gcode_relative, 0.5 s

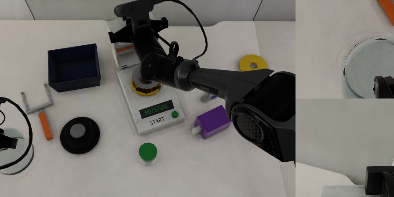R 531 60 200, 91 34 -24, 35 -93 0, 0. L 209 341 131, 22 -4 -97, -12 -99 1, 19. Camera 3 7 713, 49 1 -87, 1 -100 0

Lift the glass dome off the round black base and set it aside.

T1 G91 G1 X0.4 Y-0.3 Z-3.0 A-0.3 B0.2 C0.2 S0.0
T2 G91 G1 X-15.5 Y42.2 Z-21.5 A-0.2 B-0.3 C4.0 S13.4
